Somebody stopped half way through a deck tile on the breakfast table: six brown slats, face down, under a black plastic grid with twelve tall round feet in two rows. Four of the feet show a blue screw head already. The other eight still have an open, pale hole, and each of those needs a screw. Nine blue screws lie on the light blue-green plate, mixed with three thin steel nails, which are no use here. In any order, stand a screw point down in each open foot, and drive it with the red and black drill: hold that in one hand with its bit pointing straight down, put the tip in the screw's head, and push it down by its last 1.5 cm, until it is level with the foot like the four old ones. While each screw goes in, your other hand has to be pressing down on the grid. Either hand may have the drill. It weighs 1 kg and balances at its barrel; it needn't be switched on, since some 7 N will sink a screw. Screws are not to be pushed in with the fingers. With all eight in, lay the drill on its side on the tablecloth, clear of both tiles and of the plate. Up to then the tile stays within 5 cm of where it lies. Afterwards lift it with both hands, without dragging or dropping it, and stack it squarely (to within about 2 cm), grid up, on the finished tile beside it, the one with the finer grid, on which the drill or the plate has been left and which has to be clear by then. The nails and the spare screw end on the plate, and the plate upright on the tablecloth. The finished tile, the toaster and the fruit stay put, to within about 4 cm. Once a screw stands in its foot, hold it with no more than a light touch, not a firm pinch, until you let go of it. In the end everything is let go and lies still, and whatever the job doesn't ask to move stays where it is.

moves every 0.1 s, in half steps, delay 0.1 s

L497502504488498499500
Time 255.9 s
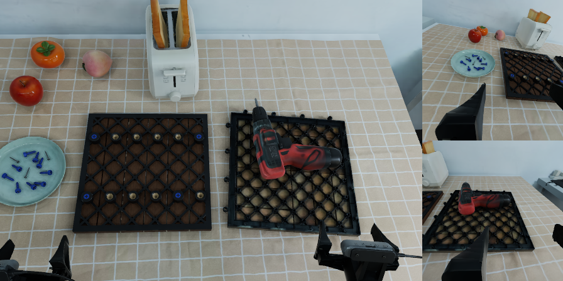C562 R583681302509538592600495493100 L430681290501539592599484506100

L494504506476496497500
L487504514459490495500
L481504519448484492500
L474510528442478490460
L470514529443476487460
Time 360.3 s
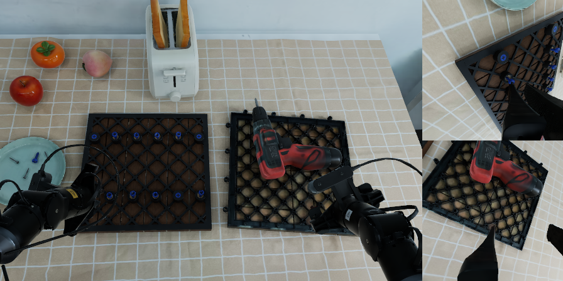C562 R577683317504588547586473543081 L450695318516588546538452579018

R479504534475466491500 L491502491543570547500
R481504533476466493500 L492502493543570547500
R481504533478466493500 L494500492540568545500
R482504535479464495500 L494500492539566543500
R482504535480466497500 L493498490536562542500
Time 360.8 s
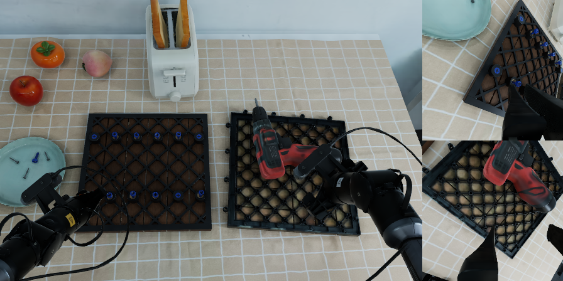C562 R573685324501594534573476564081 L448696316515579560578454541018

R482504535481464499500 L493500490534558538500
R482504535482464501500 L493500490533556537500
R484502534485464501500 L494500489531554533500
R481502533486464503500 L494500489529552532500
R481502533486464503500 L496500488527550529500
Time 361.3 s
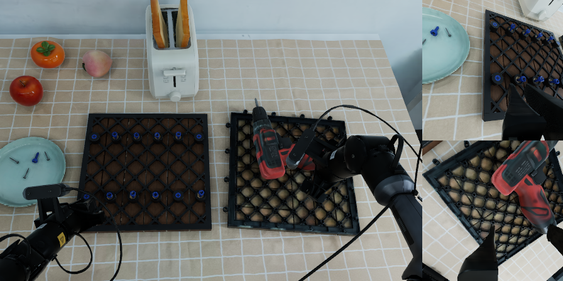C562 R570686331495597523554483583081 L446696315521569569596472498018

R481502533487464505500 L497500486525546525500
R482502535489462506500 L499504485522544524500
R483502532490462507500 L499508482519542522500
R481502533490462507500 L498508483517540518500
R481502533491460509500 L498508483515540515500
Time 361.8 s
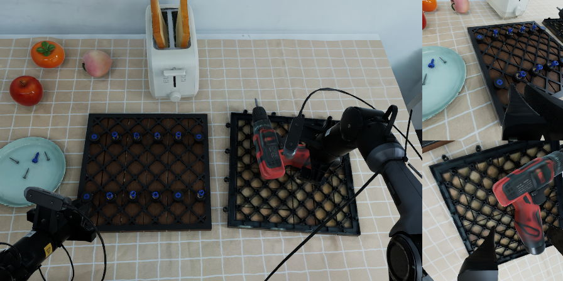C562 R566686340487598515531490595081 L444696314531561573594492467018

R481502533494460510500 L501510481515540510500
R482500530494462510500 L503510480514538504487
R483500527497464511500 L503508480512538501487
R486502521496470509500 L503504480512534496495
R490506515496476509500 L501502486511532494500
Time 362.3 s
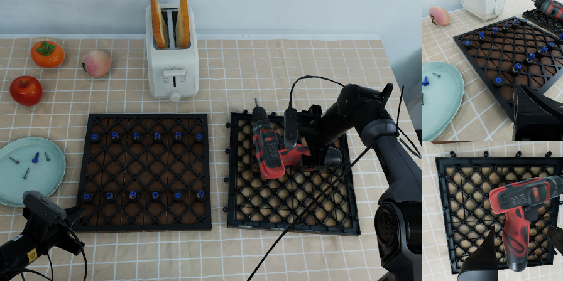C562 R563687347479598508506493600081 L443697311546557568583501444002

R492510506495486507500 L502498490510524493500
R494514501494492506500 L502498495508518494500
R496510497495498503500 L503498496504510495500
R498504496 L504498498
L504498498
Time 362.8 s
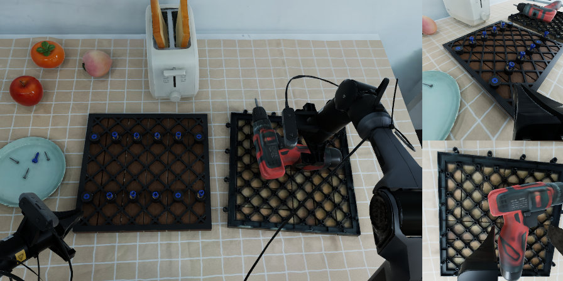C562 R562690349477597504498495600081 L442698310556553564575501433002

R498498496
R498498496
R498498496
hold
hold
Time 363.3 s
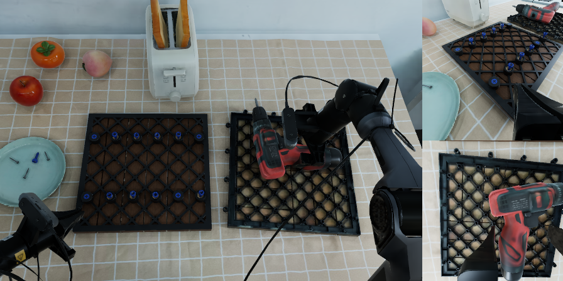C562 R562690348476597503498496600081 L443697310557552564574501433002

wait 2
R501506502
R499512503500498500500
R500528504498496501500
R500544509498494501500
R501556511498494501500
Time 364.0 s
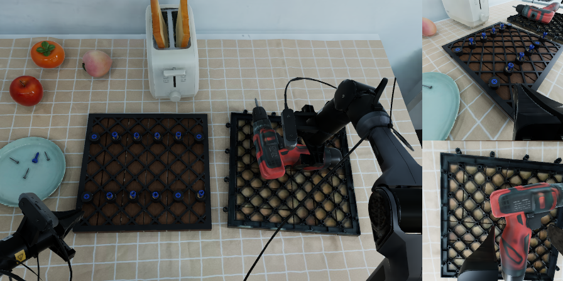C562 R562692348475597501496498600081 L443697310557552564574501433002

R502564512497494499500
R500558509497494499500
R500552504
R496536500
R489528497
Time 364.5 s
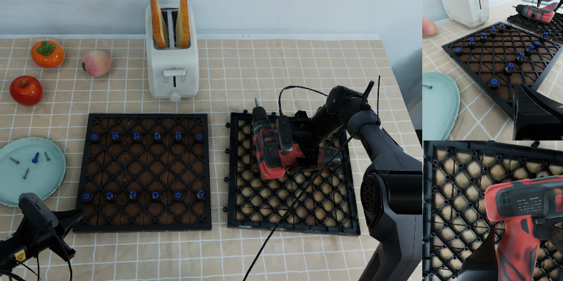C562 R562702351475597498492500600081 L443697310557552564574501433002

R488520495
R488516495
R491510496
R493508495
R494508494497498499460
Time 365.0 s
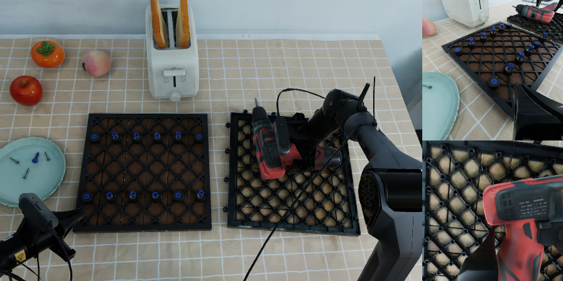C562 R561704351475597499493499600081 L443697309557552564574501433002

R494508494499498498460
R494508494500498500460
R496504497500500500460
R497504499500500500460
R497504499500500500460
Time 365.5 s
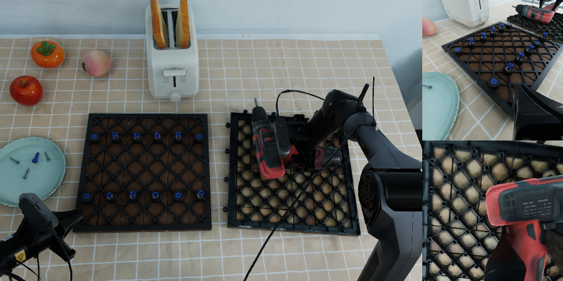C562 R561705350475597497492501600050 L443697309557552564574501433002

R497504499
R497504499
R497504499
R497504499
R497504499
R497504499
R497504499
R497504499
R497504499
R497504499
R497504499
R497504499
R497504499
R497494499502500499490
R497484499
R496456500507500501490
R496430502512500501490
R496398505517502502490
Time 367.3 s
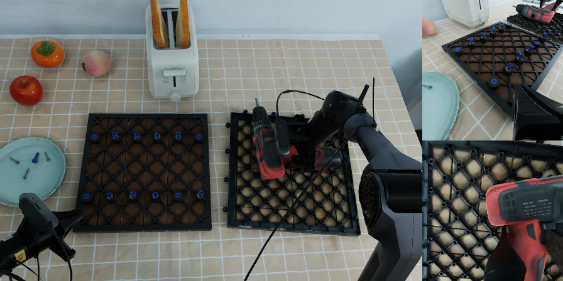C562 R561705349476597498493500600050 L443697309557552564574501433002

R497366511522504502490
R499348519527506504490
R497346524530506505490
R487362523531512506490
R477378517530516509490
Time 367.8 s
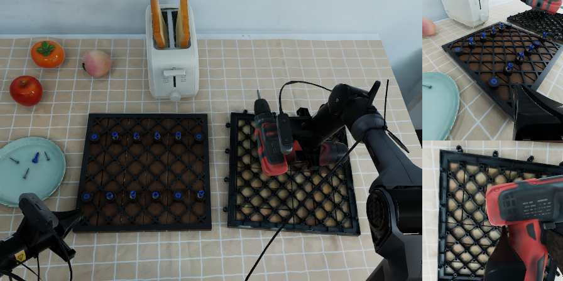C562 R560692348476597503494495600050 L443697309557552564574501433002

R459388508531526511490
R444392501531532515490
R426390497533540523490
R417382497537546530490
R409376499539550538490
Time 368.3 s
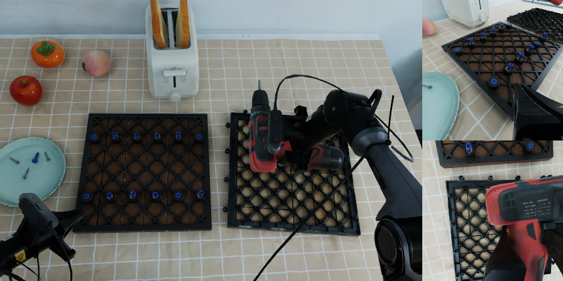C562 R551682343475596514511488599050 L443697309557552564574501433002

R406372503539550543490
R405368505535550549490
R404366506535548552490
R404364508531546558490
R403360509531544563490
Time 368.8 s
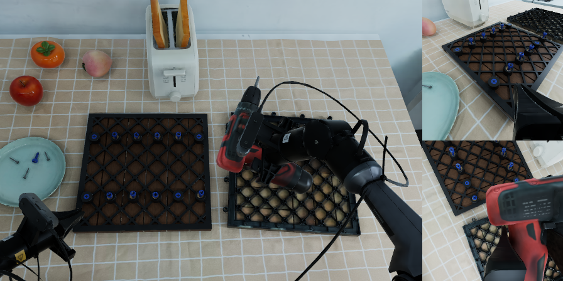C562 R530673335463588531545487588050 L443697309557552564574501433002

R403356509527542567490
R403350509525542568490
R403346509523540572490
R403342509519538574490
R405338510516536577490
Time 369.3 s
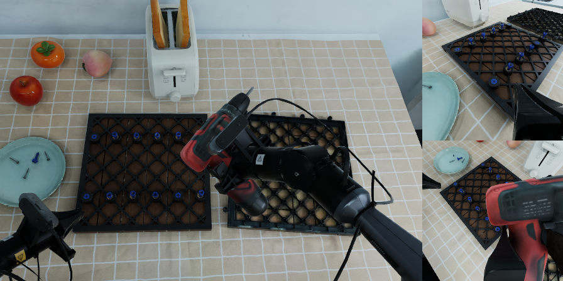C562 R513667329449577539566505575050 L443697309557552564574501433002

R404336508513534579490
R406332507509532581490
R406328507506532583490
R406328507503530582490
R406330507500530584490
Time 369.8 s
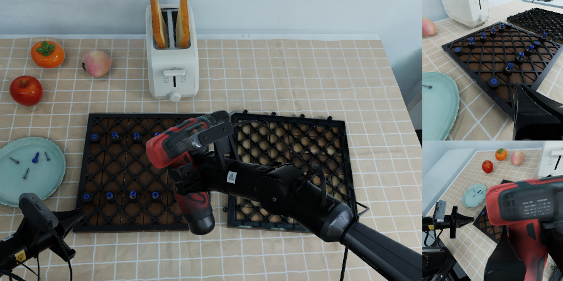C562 R494659322434563542573540555050 L443697309557552564574501433002

R406326507497526583490
R406316507496526586490
R406310507495524589490
R408308506494524590490
R412308504491524589490
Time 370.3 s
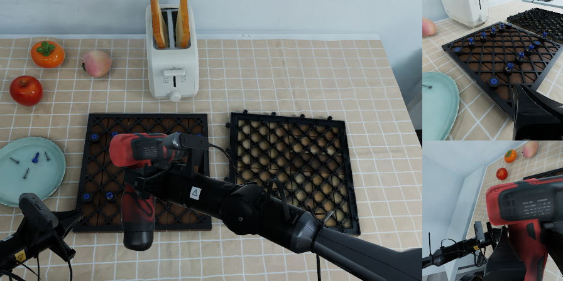C562 R475654316422548541560575527050 L443697309557552564574501433002

R415308502489522590490
R419308501488518588490
R422304499489516590490
R435306501494514582490
R448306505500512577490
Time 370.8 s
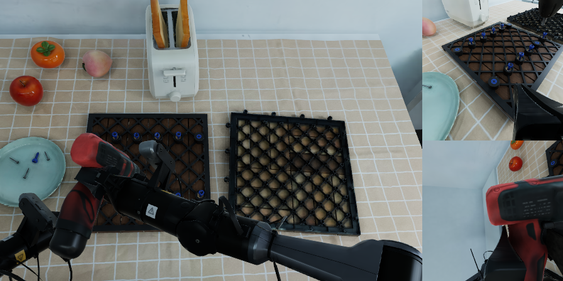C562 R456649311415532542531595492050 L443697309557552564574501433002

R469310510511512567490
R485314515516512559490
R501316520524510549490
R511318526528510544490
R517320527529510541490
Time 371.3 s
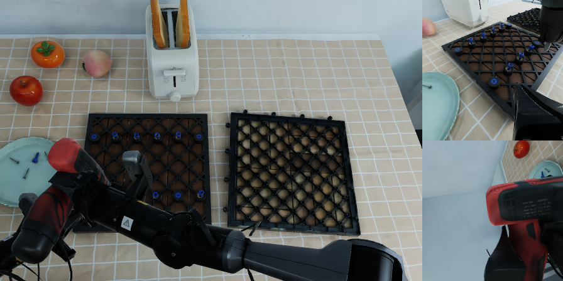C562 R447647307412524542516597479050 L443697309557552564574501433002

R517322527531510540490
R516324525531510540490
R517324527531510540490
R518334525529510537490
R518362520525508530490
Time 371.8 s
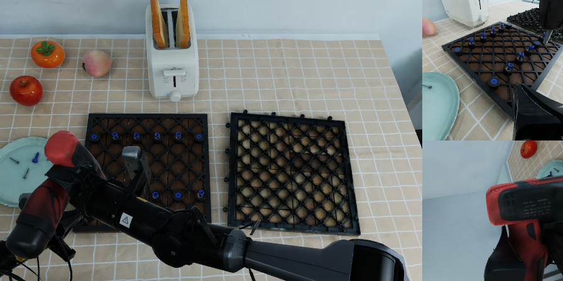C562 R447640309412516544509598482050 L443697309557552564574501433002

R514406513518506520490
R506458506509502509490
hold
R491526496496498493490
R491526496494498494490
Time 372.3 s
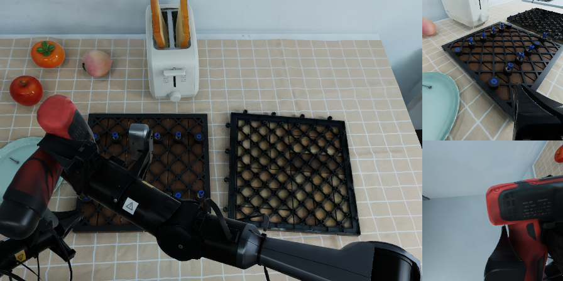C562 R449622312412499548496600494050 L443697309557552564574501433002

R494522497495498496490
R496514497
R499506498
hold
hold
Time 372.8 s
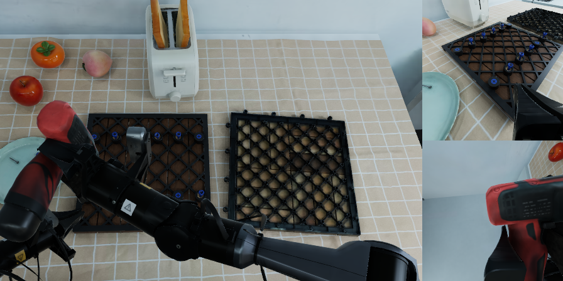C562 R449625312412502547498600492050 L443697309557552564574501433002

hold
R500504500
R500512500
R500528500
R501544502501502502490
R499560503
R498572501
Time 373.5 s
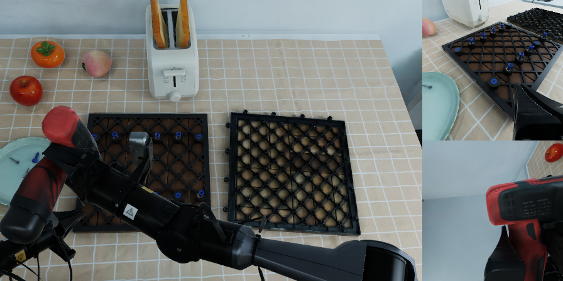C562 R449632312412503548498600491050 L443697309557552564574501433002

R497576499
R499574498499500503490
R499562498500498504490
R500552500499496507490
R500532500502498508490
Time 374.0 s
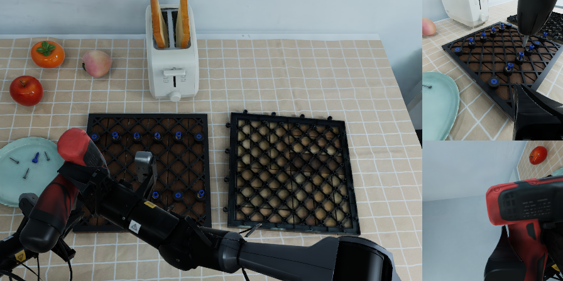C562 R449647312412505548500599489050 L443697309557552564574501433002

R500518500502498508490
R503502505503500505490
R505494504503502505490
R506490506503502505490
R506490506503502505490
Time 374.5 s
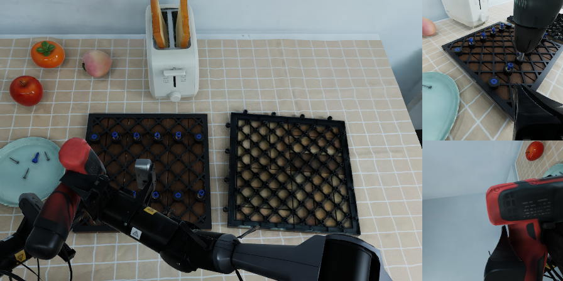C562 R449652311411504546499599488050 L443697309557552564574501433002

R504492507
R504492507
R504494507
R503496505
hold
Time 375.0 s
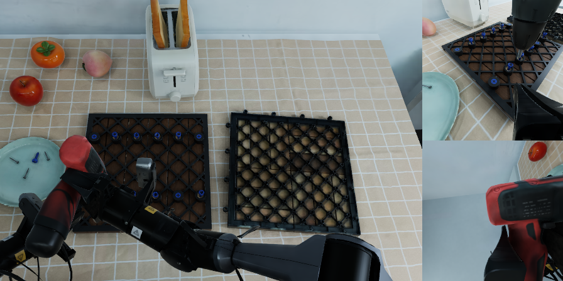C562 R449651311412502547497599489050 L443697309557552564574501433002

hold
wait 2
L500504500
L500508500503500496500
L501518502506500494500
L501522502510498493500
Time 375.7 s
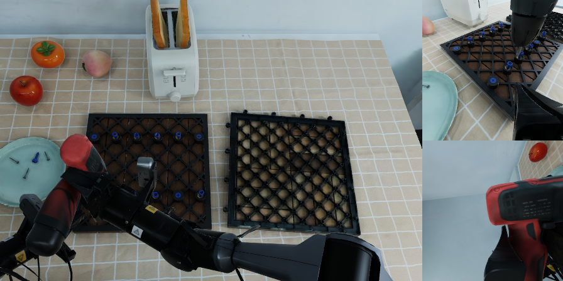C562 R449651312412502547496599489050 L443699309559551563574499432002

L500526504509498495500
L498528505507498496500
L498532505
L498536505
L494534501500498504500
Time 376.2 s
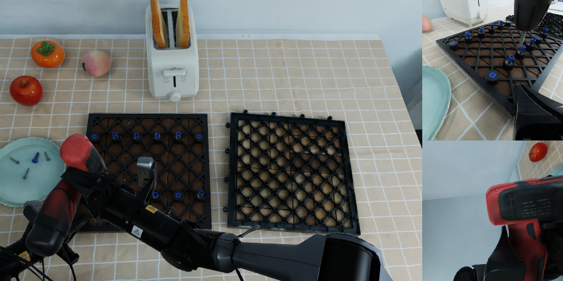C562 R449651312412502547496599489050 L443705309560547565574499432002

L492532498498498508500
L493526495495498507500
L494526492491500509500
L493524490490500507500
L491524491490498507500
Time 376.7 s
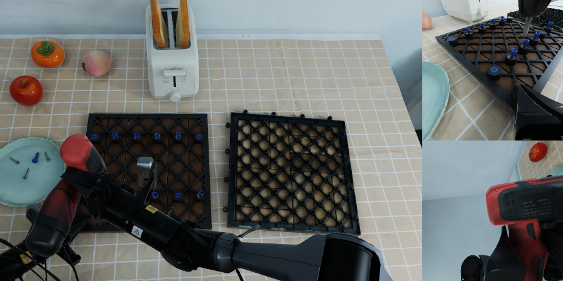C562 R449651312412502547496599489050 L443708310559547566574501433002

L492522493490498507500
L494522492490500507500
L491522491490498507500
L492522493490498507500
L492522493490498507500
L492520493491500505500
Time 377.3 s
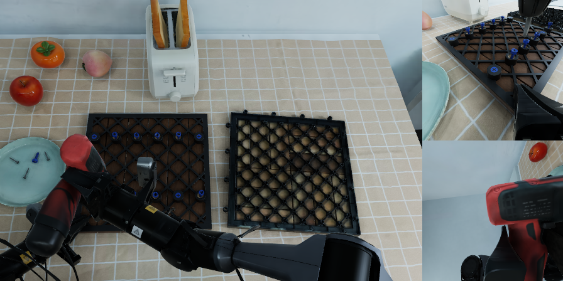C562 R449651312412502547496599489050 L443708310559547566574501433002

L492520493492500506500
L492520493492500506500
L494520492492500506500
L494520492492500506500
L494520492492500506500
L494520492491500505500
L494520492491500505500
L494520492491500505500
R504506500501498502490 L494520492491500505500
R507510501504496503490 L494520492491500505500
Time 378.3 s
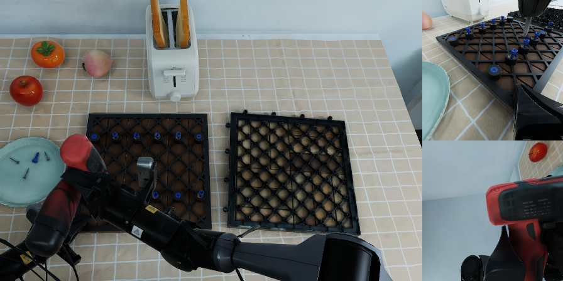C562 R449651311412502547497599490050 L443708310559547566574502433002

R514520501506490506490 L494520492491500505500
R521526505507484510490 L494520492491500505500
R519524506506484511490 L494520492491500505500
R515516503503488510490 L494520492491500505500
R508504502501494506490 L494520492491500505500
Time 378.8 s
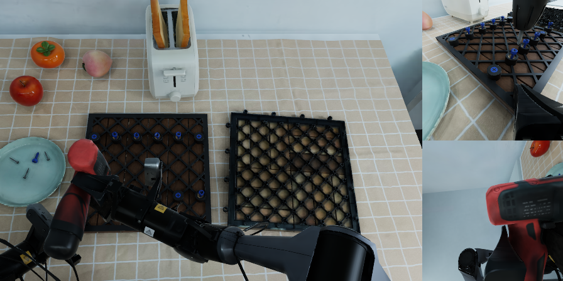C562 R452656312408498539494600492050 L443708310559547566574502433002

R505494502501498506490 L494520492491500505500
R505490504 L494520492491500505500
R506490506 L494520492491500505500
R506494508 L494520492491500505500
R505496509 L494520492491500505500
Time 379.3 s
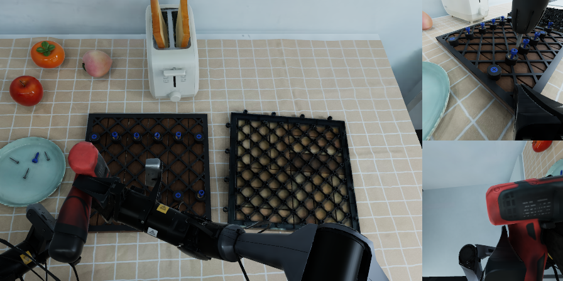C562 R452656311407496536493600493050 L443708310559547566574502433002

R505496509 L494520492491500505500
R504498507 L494520492491500505500
R503498505 L494520492491500505500
L494520492491500505500
L494520492491500505500
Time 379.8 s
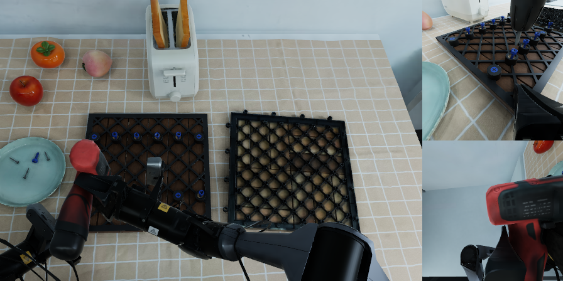C562 R452656311407495537492599493050 L443708310559547566574502433002

L494520492491500505500
L494520492491500505500
L494520492491500505500
R499504498 L494520492491500505500
R499508498 L494520492491500505500
R499512498 L494520492491500505500
R496518497 L494520492491500505500
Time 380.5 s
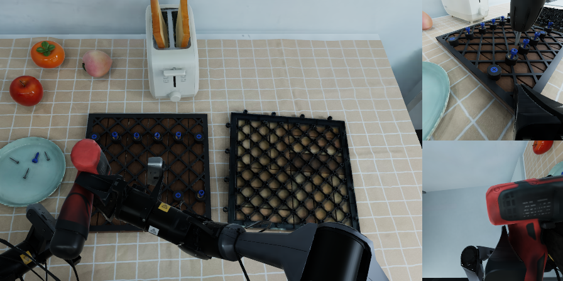C562 R453656312407495537491599493050 L443708310559547566574502433002

R496526497498500496490 L494520492491500505500
R496534497496498493490 L494520492491500505500
R500570496489500479490 L494520492491500505500
R502608495480500467490 L494520492491500505500
R503618496478500464490 L494520492491500505500
